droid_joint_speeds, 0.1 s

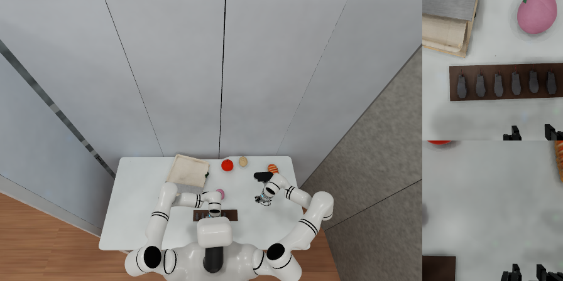R joints 54 60 -150 -94 82 63 47, 338 -270 132, 10 0 -99, 1 -100 0, 28. L joints -82 -107 150 80 -75 -72 -94, 231 -5 90, 0 0 -100, 1 -100 0, 40. Camera -83 1 1403, 55 1 -84, 0 -100 -1

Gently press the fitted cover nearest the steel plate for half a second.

[0.00, 0.00, 0.00, 0.00, 0.00, 0.00, 0.00, 0.55, 0.00, 0.00, 0.00, 0.00, 0.00, 0.00, 0.00, 0.35]
